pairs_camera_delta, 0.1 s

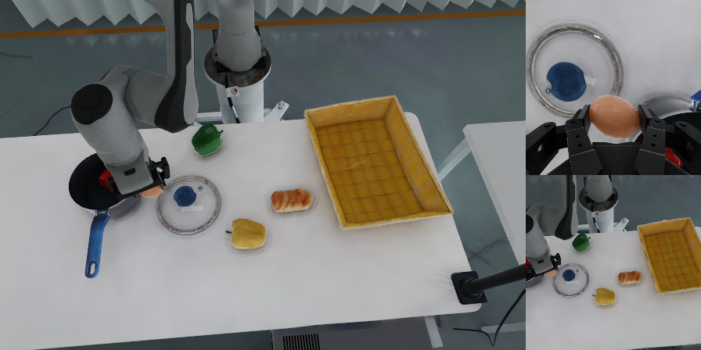R -281 32 844, -1 46 89, -91 37 -20, 52. Camera 882, 0 -46 -89

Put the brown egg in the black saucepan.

position x=-32 y=-5 z=-4 rotation rx=+0.0 ry=-0.2 rz=-1.6 grip=-40
